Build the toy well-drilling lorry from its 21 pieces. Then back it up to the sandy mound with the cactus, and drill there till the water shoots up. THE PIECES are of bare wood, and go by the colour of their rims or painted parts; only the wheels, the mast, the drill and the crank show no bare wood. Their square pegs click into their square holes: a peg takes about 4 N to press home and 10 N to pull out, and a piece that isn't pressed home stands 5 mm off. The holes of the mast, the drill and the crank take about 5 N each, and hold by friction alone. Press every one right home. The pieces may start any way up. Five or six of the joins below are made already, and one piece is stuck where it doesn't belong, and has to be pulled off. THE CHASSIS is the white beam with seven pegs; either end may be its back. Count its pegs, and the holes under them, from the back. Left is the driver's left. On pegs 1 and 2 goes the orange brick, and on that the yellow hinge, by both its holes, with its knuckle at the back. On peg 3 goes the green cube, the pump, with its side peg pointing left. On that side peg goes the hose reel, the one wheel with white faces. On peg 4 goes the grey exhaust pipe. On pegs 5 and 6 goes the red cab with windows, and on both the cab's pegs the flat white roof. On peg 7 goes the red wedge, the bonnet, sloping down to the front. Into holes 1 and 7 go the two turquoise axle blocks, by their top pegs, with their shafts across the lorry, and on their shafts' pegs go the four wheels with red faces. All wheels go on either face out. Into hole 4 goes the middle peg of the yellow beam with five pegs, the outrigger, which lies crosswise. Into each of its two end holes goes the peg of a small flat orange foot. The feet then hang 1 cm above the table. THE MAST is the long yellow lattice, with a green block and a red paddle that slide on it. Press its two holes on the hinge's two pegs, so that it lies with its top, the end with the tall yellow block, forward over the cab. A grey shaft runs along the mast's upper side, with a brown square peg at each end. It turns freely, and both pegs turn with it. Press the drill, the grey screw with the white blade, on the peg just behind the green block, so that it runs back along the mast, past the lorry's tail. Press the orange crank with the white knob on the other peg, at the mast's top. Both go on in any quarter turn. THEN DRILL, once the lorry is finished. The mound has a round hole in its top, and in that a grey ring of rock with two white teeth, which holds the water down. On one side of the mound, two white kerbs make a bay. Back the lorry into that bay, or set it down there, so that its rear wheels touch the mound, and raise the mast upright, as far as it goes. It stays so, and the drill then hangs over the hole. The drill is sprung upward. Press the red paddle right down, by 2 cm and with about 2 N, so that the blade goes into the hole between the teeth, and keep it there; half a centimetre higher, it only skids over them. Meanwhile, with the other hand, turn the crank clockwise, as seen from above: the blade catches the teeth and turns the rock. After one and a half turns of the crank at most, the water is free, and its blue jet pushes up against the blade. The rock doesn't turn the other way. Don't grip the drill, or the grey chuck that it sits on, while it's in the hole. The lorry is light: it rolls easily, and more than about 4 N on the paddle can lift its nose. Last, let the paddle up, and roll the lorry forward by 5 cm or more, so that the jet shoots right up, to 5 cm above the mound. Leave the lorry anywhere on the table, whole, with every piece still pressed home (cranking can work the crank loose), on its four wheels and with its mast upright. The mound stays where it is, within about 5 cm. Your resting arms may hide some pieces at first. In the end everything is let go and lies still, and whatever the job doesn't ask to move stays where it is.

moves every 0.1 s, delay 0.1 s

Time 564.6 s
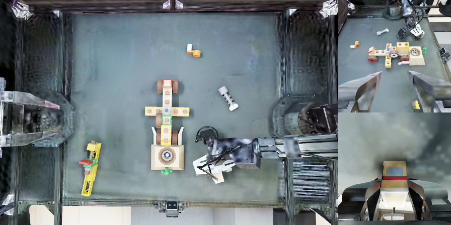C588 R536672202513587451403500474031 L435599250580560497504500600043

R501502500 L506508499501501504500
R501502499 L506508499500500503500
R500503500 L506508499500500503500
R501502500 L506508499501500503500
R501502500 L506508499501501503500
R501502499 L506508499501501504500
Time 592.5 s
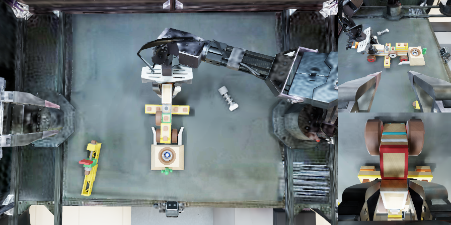C588 R492658271498588453400500505031 L435599250580560497503500600043

L506508499500501504500
R500501499500500500514 L506508500501500503500
R500501499500500500514 L506508500501500504500
R499500499500500500512 L506509499501501504500
R501502500 L506508499501501504500
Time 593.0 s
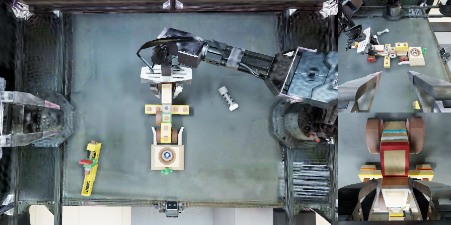C588 R492657270497588453400499505042 L435599250580560497503500600043

R501502500 L506508499501500503500
R503504501 L506508499501500503500
R503503501 L506507499501501503500
R502503500 L506508500501501504500
R502503500 L506507500500501503500
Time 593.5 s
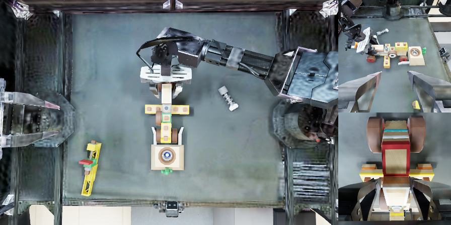C588 R492657270497588452400499505043 L435599250580560497504500600043

R502491503 L506508500500500503500
R503479506 L506507500500500503500
R507458501505494505500 L507511493503505506508
R512442495510488511500 L508514487505509509509
R520432486514482518500 L514526475510517516505
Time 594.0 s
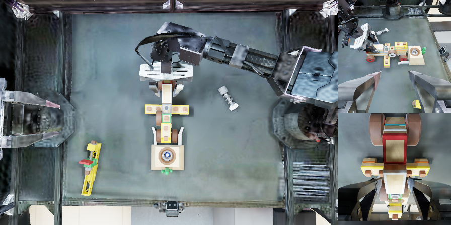C588 R492649271496589454400496502043 L435600249579561496506499600048

R528434476516478520500 L519534467513522521500
R535440471518476521500 L519541461516526524500
R539446471519475521500 L516543459518527524500
R545454474520475520500 L510545458520527523500
R548459476520475520500 L506544457520527522500
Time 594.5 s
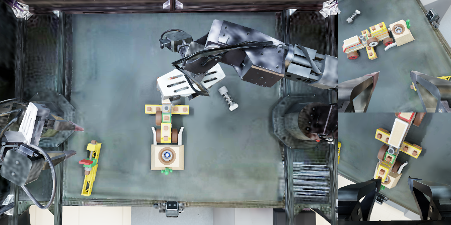C588 R505620261477594473412469465043 L440615235554583488541487590051

R551466479521476519500 L501544458521528521500
R552471481521476519500 L497543459521528520500
R553479482522476518500 L492543460522528518500
R553484485523476518500 L488543461522529517500
R552492489524477518500 L484542463522529516500
